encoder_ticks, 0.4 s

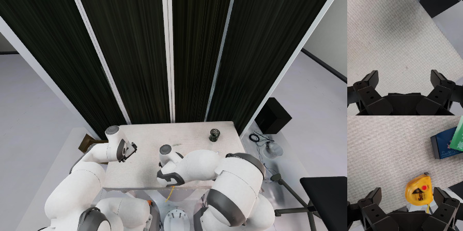R joints 19 -1 29 -154 2 151 25, 271 54 102, -2 -2 -100, -39 -92 3, 85. L joints 1 -32 15 -162 10 130 91, 329 332 215, 0 0 -100, -77 64 0, 85. Camera -61 -12 1119, 65 4 -76, 3 -100 -2
2269,2039,2377,300,2067,3769,2327,85,2054,1681,2216,202,2166,3532,3081,85

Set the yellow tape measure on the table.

2301,2036,2402,204,2069,3883,2237,85,2054,1681,2216,202,2166,3532,3081,85
